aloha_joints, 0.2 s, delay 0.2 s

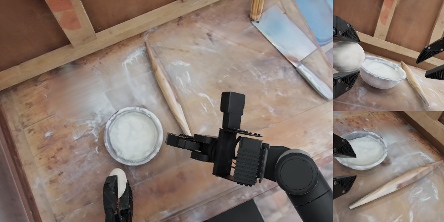R joints 23 -6 2 -119 -76 50 -38, 323 -82 100, 48 40 -78, -32 -75 -57, 34. L joints 20 32 -49 -94 -46 18 39, 286 89 86, 93 -31 -19, -28 -29 -91, 53. Camera 188 5 1090, 21 -9 -97, -39 -92 0
[0.343, 0.566, -0.859, -1.636, -0.811, 0.311, 0.682, 0.49, 0.401, -0.111, 0.027, -2.078, -1.320, 0.873, -0.671, 0.31]

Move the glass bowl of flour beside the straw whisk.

[0.299, 0.544, -0.996, -1.592, -1.270, 0.708, 0.514, 0.31, 0.354, -0.173, 0.080, -2.003, -1.440, 0.798, -0.724, 0.30]
